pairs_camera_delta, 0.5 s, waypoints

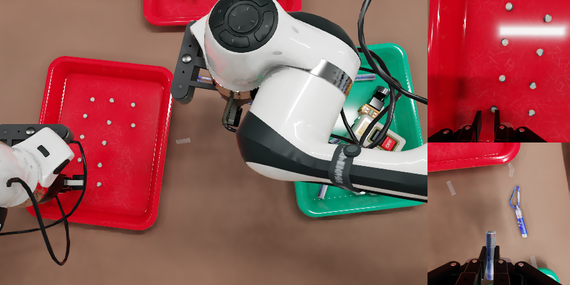R 44 -82 770, 3 12 99, 23 -97 10, 13. L -296 85 841, 2 14 99, 100 -1 -2, 21. Camera 865, -2 -14 -99

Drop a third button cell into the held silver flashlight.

R: position x=-1 y=-23 z=+77 rotation rx=-2.0 ry=-3.1 rz=-17.7 grip=-13 | L: position x=+8 y=-4 z=+5 rotation rx=+0.3 ry=+0.0 rz=+0.2 grip=-1
